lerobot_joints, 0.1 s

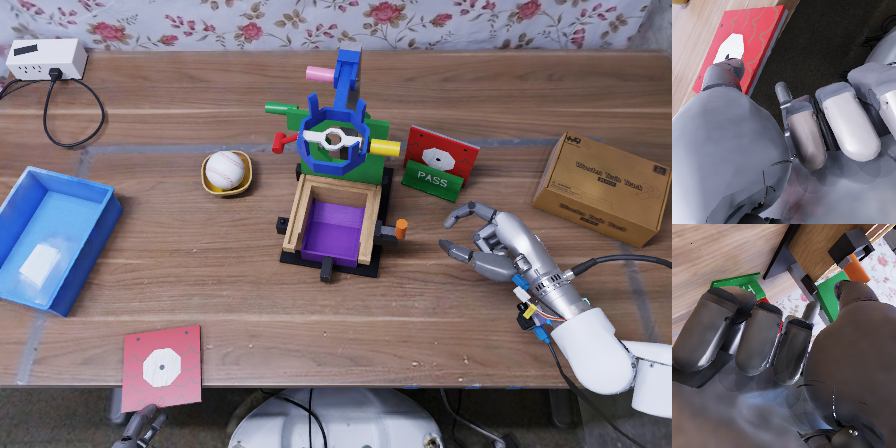R joints 5 -76 -118 -103 26 30 -44, 503 -184 129, 30 85 -44, -93 36 6, 22, tips -45 -145 233, -43 -175 233, -19 -143 134, -1 -140 129, 18 -149 122. L joints 117 13 -17 -131 -79 30 31, 265 277 3, 87 -48 -11, -15 -5 -99, 40, tips -62 141 227, -60 189 227, -29 149 127, -8 150 123, 8 157 114. Camera 149 -4 863, 46 -1 -89, -4 -100 -1
{"right_j1.pos": 4.8, "right_j2.pos": -76.5, "right_j3.pos": -118.4, "right_j4.pos": -103.0, "right_j5.pos": 25.9, "right_j6.pos": 29.8, "right_j7.pos": -44.4, "right_grip.pos": 23, "right_thumb_x.pos": -45.5, "right_thumb_y.pos": -144.6, "right_thumb_z.pos": 233.3, "right_index_x.pos": -43.1, "right_index_y.pos": -175.0, "right_index_z.pos": 233.1, "right_middle_x.pos": -18.9, "right_middle_y.pos": -142.6, "right_middle_z.pos": 133.7, "right_ring_x.pos": -1.1, "right_ring_y.pos": -140.2, "right_ring_z.pos": 128.6, "right_little_x.pos": 18.4, "right_little_y.pos": -148.8, "right_little_z.pos": 122.4, "left_j1.pos": 117.1, "left_j2.pos": 13.2, "left_j3.pos": -17.1, "left_j4.pos": -131.2, "left_j5.pos": -79.4, "left_j6.pos": 29.8, "left_j7.pos": 31.1, "left_grip.pos": 42, "left_thumb_x.pos": -61.5, "left_thumb_y.pos": 140.7, "left_thumb_z.pos": 227.2, "left_index_x.pos": -60.1, "left_index_y.pos": 189.2, "left_index_z.pos": 227.4, "left_middle_x.pos": -29.0, "left_middle_y.pos": 149.2, "left_middle_z.pos": 126.9, "left_ring_x.pos": -8.3, "left_ring_y.pos": 150.1, "left_ring_z.pos": 122.8, "left_little_x.pos": 8.4, "left_little_y.pos": 157.3, "left_little_z.pos": 113.6}

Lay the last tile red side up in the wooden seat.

{"right_j1.pos": 4.8, "right_j2.pos": -76.5, "right_j3.pos": -118.4, "right_j4.pos": -103.0, "right_j5.pos": 25.9, "right_j6.pos": 29.8, "right_j7.pos": -44.4, "right_grip.pos": 25, "right_thumb_x.pos": -45.5, "right_thumb_y.pos": -144.6, "right_thumb_z.pos": 233.3, "right_index_x.pos": -43.0, "right_index_y.pos": -174.7, "right_index_z.pos": 233.0, "right_middle_x.pos": -18.9, "right_middle_y.pos": -142.6, "right_middle_z.pos": 133.7, "right_ring_x.pos": -1.1, "right_ring_y.pos": -140.2, "right_ring_z.pos": 128.7, "right_little_x.pos": 18.4, "right_little_y.pos": -148.9, "right_little_z.pos": 122.4, "left_j1.pos": 116.2, "left_j2.pos": 13.2, "left_j3.pos": -16.7, "left_j4.pos": -131.1, "left_j5.pos": -79.5, "left_j6.pos": 29.9, "left_j7.pos": 32.1, "left_grip.pos": 28, "left_thumb_x.pos": -60.0, "left_thumb_y.pos": 143.7, "left_thumb_z.pos": 226.4, "left_index_x.pos": -59.1, "left_index_y.pos": 186.8, "left_index_z.pos": 227.0, "left_middle_x.pos": -29.0, "left_middle_y.pos": 149.2, "left_middle_z.pos": 126.9, "left_ring_x.pos": -8.3, "left_ring_y.pos": 150.1, "left_ring_z.pos": 122.8, "left_little_x.pos": 8.4, "left_little_y.pos": 157.3, "left_little_z.pos": 113.6}
